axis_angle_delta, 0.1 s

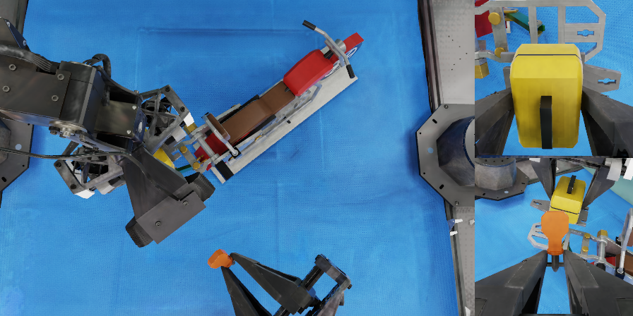R -186 -6 280, 65 73 -23, 76 -63 16, 11. L -48 114 214, 0 -2 -100, -62 79 -1, 45. Camera -141 5 675, 19 -3 -98, 1 -100 4

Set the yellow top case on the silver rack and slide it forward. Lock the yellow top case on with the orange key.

right position: -0.4 -0.3 1.1; rotation: 0.83 -0.30 0.47 1.9; gripper: 0.0
left position: -3.2 -0.9 -2.0; rotation: 0.90 -0.02 0.44 1.2; gripper: 0.0
